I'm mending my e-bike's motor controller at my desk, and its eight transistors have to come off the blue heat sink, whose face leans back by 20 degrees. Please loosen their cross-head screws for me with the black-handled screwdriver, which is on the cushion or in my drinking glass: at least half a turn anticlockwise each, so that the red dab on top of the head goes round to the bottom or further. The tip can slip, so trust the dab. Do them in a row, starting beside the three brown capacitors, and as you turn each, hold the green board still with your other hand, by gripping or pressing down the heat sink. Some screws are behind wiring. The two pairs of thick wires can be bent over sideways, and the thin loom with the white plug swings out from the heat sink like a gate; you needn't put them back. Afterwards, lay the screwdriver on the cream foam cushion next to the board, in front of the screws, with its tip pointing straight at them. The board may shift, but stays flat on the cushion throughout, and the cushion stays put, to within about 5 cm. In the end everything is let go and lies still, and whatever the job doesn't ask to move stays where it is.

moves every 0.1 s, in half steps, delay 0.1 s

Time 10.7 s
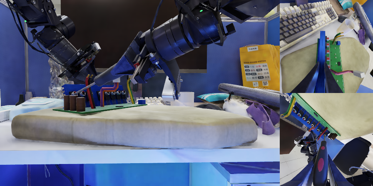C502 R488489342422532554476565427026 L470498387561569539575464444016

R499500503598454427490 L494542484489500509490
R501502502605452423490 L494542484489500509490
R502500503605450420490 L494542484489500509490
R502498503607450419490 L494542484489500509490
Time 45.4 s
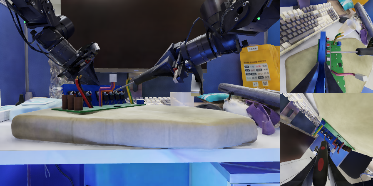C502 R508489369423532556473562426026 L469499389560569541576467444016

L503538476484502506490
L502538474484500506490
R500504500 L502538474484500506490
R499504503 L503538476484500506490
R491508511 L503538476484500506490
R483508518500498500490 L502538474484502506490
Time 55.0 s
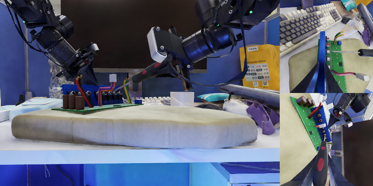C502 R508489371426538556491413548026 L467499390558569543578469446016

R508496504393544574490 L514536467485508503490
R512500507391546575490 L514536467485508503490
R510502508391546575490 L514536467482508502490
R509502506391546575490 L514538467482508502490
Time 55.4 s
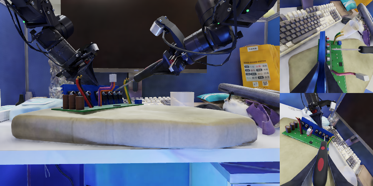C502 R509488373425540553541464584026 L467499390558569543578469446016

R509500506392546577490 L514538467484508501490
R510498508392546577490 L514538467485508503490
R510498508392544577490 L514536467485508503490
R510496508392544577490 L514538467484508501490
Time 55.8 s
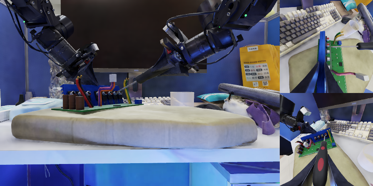C502 R511489375424539551564540565026 L467499390558569543578469446016

R510498508392546577490 L514538467484508501490
R506494506394546576490 L514536467485508503490
R504492502395546577490 L514536467484508501490
R502492499397544576490 L514536467484508501490
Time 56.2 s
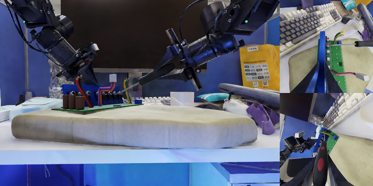C502 R512489377422537550544590502026 L467499390558569543578469446016

R503496498394544576490 L514536467484508501490
R500502500394546576490 L514538467484508501490
R497502502394546576490 L514536467484508501490
R499502503431530548490 L514536467485508503490
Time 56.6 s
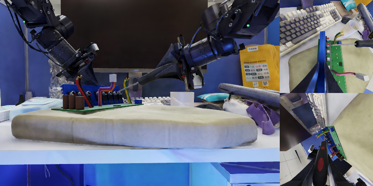C502 R511489377421534551494579438026 L467499390558569543578469446016

R501498502470514523490 L514538467484508501490
R506498501491504508490 L514538467484508501490
R504500499 L514536467484508501490
R503500498 L514536467484508501490
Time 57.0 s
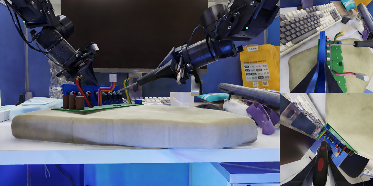C502 R511489377421533552476562425026 L467499390558569543578469446016

R503498498 L514536467484508501490
L514536467484508501490
L514536467484508501490
L514536467484508501490
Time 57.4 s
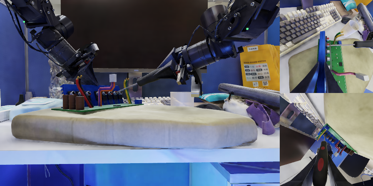C502 R511490377421533552476561424026 L467499390558569543578469446016

L514536467484508501490
L514536467484508501490
L514536467484508501490
R496502508 L514536467484508501490
R488506515 L514536467484508501490
R490506514 L514536467484508501490
R494506506 L514536467484508501490
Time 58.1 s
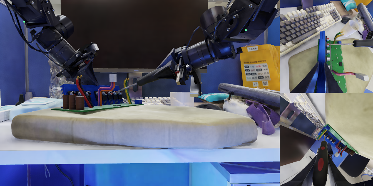C502 R510490378421532552476561425026 L467499390558569543578469446016

R496504505 L514536467484508501490
R496504505 L514538467484508501490
R496504505 L514536467484508501490
R496504505 L514536467485508503490
R496504505 L514536467482508502490
R496502505 L514536467482508502490
R493504504482508509490 L514538467485508503490
R492504503462516523490 L514536467485508503490
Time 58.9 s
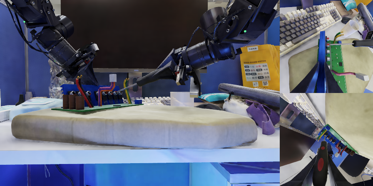C502 R510490379420532551474558423026 L467499390558570543578468446016

R492504503509496492490 L514536467485508503490
R489502502565474457490 L514536467485508503490
R489502502600458433490 L514538467484508501490
R492502503610454427490 L514536467485508503490
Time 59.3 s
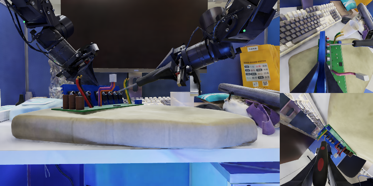C502 R510490379420533551486571431026 L467499390558569543578468446016

R495502503613452424490 L514536467485508503490
R495500503613452424490 L514536467485508503490
R493500504615452423490 L514536467485508503490
R493500504615452423490 L514536467485508503490
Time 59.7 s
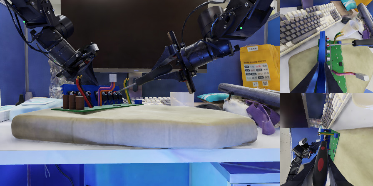C502 R510490379420535548537593494026 L467499390558569543578468446016

R492498503615452423490 L514536467485508503490
R491498501615454423490 L514536467485508503490
R490498499615454423490 L514536467485508503490
R492498498613452424490 L514536467485508503490
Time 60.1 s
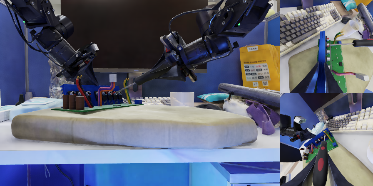C502 R510490379421538549562548563026 L467499390558569543578469446016

R492500498612452423490 L514536467484508501490
R492500498614452422490 L514536467485508503490
R492502498613452424490 L514536467485508503490
R494502499613452424490 L514536467484508501490
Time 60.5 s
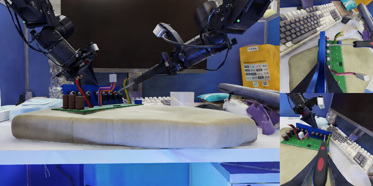C502 R509490378424540551541468586026 L467499390558569543578469446016

R494502499613452424490 L514536467484508501490
R494502499613454424490 L514536467485508503490
R494504499612452423490 L514536467485508503490
R496502501612452423490 L514536467482508502490
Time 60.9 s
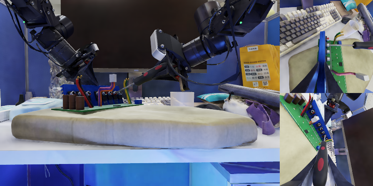C502 R509490378425538554482409539026 L467499390558569543578469446016

R496502501612452423490 L514536467482508502490
R496504501611452426490 L514536467485508503490
R497504502611452426490 L514538467485508503490
R497502502611452426490 L514536467485508503490
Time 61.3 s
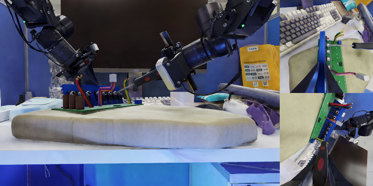C502 R509490378425536555444421475026 L467499390558569543578468446016

R500500500563474458490 L514536467485508503490
R501500497513496491490 L514536467485508503490
R514494488493504504490 L514536467485508503490
R528488481493504504490 L514536467484508501490
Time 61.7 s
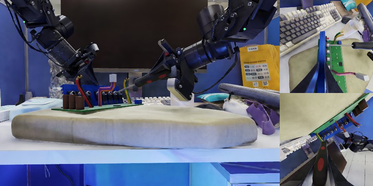C502 R510490377424534555436447445026 L467499390558569543578469446016

R521490484460516527490 L514538467484508501490
R508496494424532551490 L514536467484508501490
R500504500402540566490 L514536467484508501490
R503502505395544570490 L514536467484508501490
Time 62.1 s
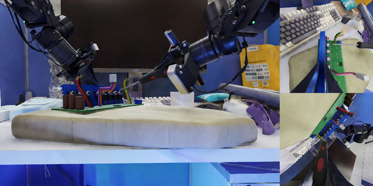C502 R513489376425535556443423471026 L467499390558569543578469446016

R507498510395546570490 L514536467484508501490
R507502507392546569490 L514536467484508501490
R510506508392546569490 L514536467484508501490
R510510508392546569490 L514536467484508501490
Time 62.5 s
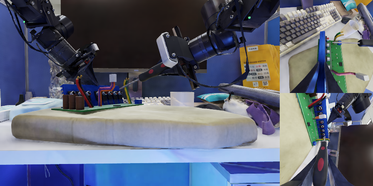C502 R513487378425537555483409537026 L467499390558569543578469446016

R507510507392544572490 L514536467484508501490
R506508506392544572490 L514536467484508501490
R506506506392544572490 L514538467484508501490
R507506507392544569490 L514538467484508501490
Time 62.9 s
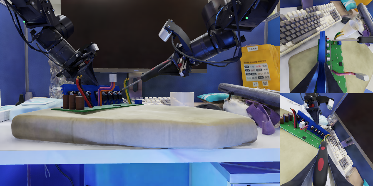C502 R514487379424538553533453582026 L467499390558569543578469446016

R508508509392546569490 L514536467484508501490
R509508511392546569490 L514536467484508501490
R509508511394546571490 L514538467484508501490
R509506511394546571490 L514536467484508501490
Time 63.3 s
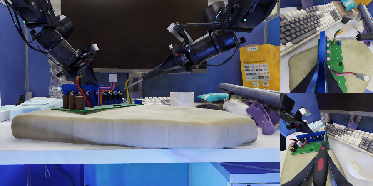C502 R515488381422538550561527574026 L467499390558569543578469446016

R509504511394546571490 L514536467485508503490
R511502512395546570490 L514538467482508502490
R509502511395546570490 L514538467482508502490
R507504507395546570490 L514538467484506501490
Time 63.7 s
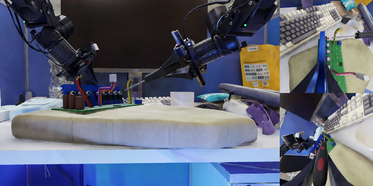C502 R517488383421536549550585518026 L467499390558569543578469446016

R502504499395546570490 L514538467485506503490
R497504492397546569490 L514536467485506503490
R492506488397546569490 L514538467482506502490
R489500488398546571490 L514538467482506502490
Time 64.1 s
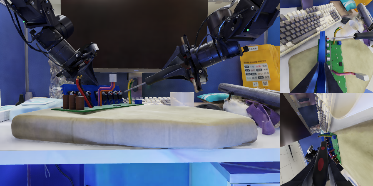C502 R517489383421534550506586450026 L468499390558569543578469446016

R488496496435530546490 L514538467482506502490
R490496507473514521490 L514538467482506502490
R496498508493506504490 L512538468482506502490
R499500506 L512538468482506502490
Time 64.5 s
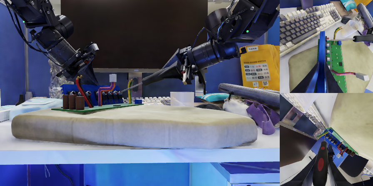C502 R515489382421533551477562425026 L468499390558569543578469446016

R501504502 L514538467482506502490
R501504502 L514538467482506502490
R501504502 L514538467482506502490
L514538467482506502490
L514538467482506502490
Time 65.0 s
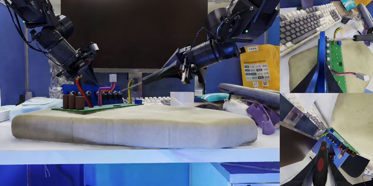C502 R514489382421533552476561425026 L468499390558569543578469446016

L514538467482506502490
L514538467482506502490
L512538468482506502490
L514538467482506502490
R501502502 L514538467482506502490
R501504502 L514538467482506502490
R491506508500498500490 L512538468482506502490
R482508517 L512538468482506502490
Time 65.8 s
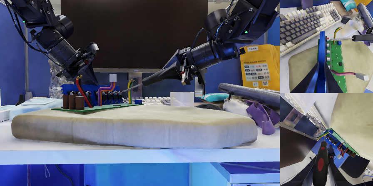C502 R514490383421533552476561425026 L468499390558569543578469446016

R486506512 L514538467482506502490
R493504504 L514538467482506502490
R494502502 L514538467485508503490
R494502502 L514536467485508503490
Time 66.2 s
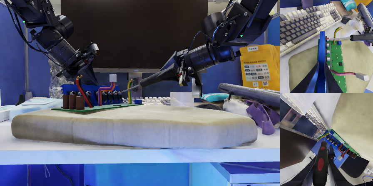C502 R513491384421533551476561424026 L467499390558569543578469446016

R494502502 L514536467484508501490
R494502502 L514536467482508502490
R494502502 L514536467482508502490
R494502502 L514538467485508503490
R494502502 L514538467485508503490
R494502502 L514536467485508503490
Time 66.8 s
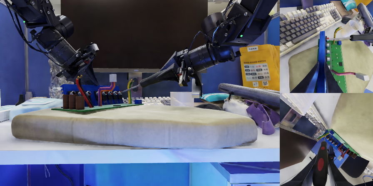C502 R513491384421533551476561424026 L467499390558569543578468446016

R494502502540482473490 L514536467485508503490
R494500502581466448490 L514536467485508503490
R494502502606458432490 L514536467485508503490
R494502502613456427490 L514536467484508501490
